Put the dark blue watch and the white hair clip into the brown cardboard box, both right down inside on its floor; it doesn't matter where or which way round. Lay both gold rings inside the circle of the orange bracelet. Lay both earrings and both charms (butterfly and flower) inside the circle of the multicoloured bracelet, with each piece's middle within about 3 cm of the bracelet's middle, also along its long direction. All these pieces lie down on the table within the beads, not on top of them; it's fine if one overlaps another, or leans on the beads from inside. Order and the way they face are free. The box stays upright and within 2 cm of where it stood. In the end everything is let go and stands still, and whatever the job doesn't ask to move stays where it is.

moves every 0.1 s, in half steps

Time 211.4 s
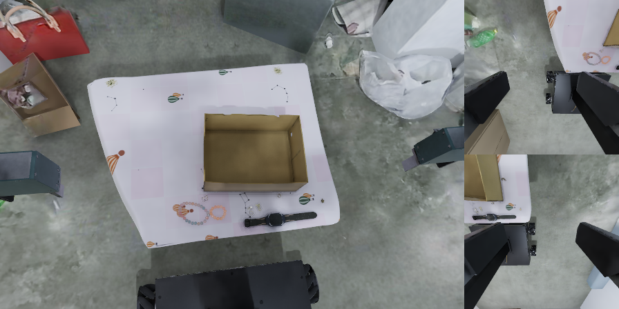C568 R628647307502600499599498512080e644630246 L419645283499600501599501513080e421630220

R483514494500488502483
R464528486500478502483 L496502497
R440548475499462504493 L496502497
R422560472500450508500
R411570465500444508500
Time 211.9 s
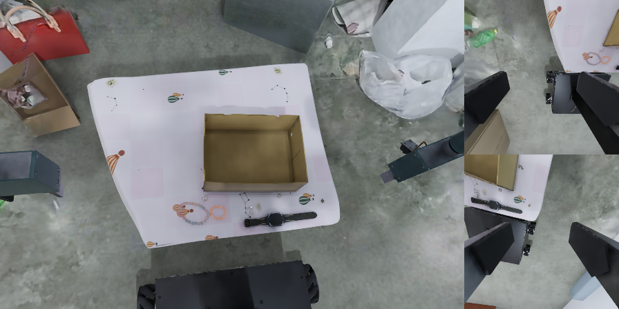C568 R614657303498600499591502542064e643633240 L419645283499600501599501513080e421630220

R408574463500442508500
R404576460500440508500e509510467
R406576462503440507500e510508473
R408574461503440507500
R406574460502442509500
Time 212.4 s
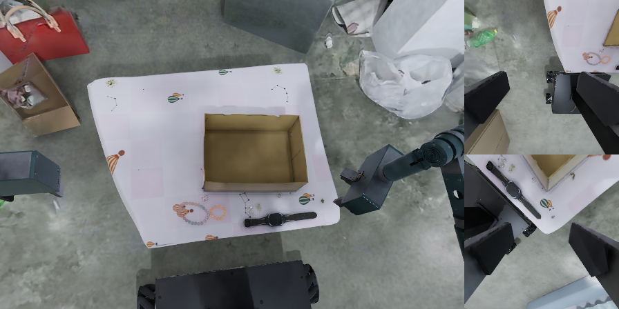C568 R590677295492600499554505584064e642636232 L419645283499600501599501513080e421630220

R406574462504442509500
R404574460504440509500
R404574460505442507500
R406574462507442507500
R417574467506450509500
